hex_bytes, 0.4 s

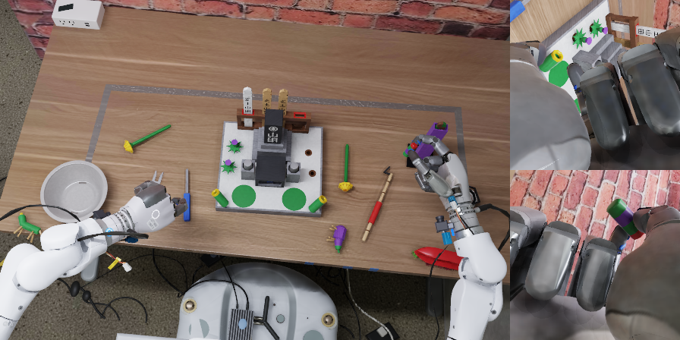R 336 1036 483, -86 -25 45, -36 -34 -87, 11, tips -20 -153 235, -19 -171 236, -2 -142 143, 18 -144 136, 36 -150 126. L -202 1156 396, -7 78 62, 87 -25 42, 27, tips -46 145 231, -44 178 231, -14 143 136, 7 145 130, 26 152 122. Camera 1352, 0 92 38, 100 0 0

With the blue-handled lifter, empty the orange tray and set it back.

800800800800800800F388008008008008008008008008008008008008008008006CB7F09FE7869B39E4B14800800800800800800800800800800800800800800800
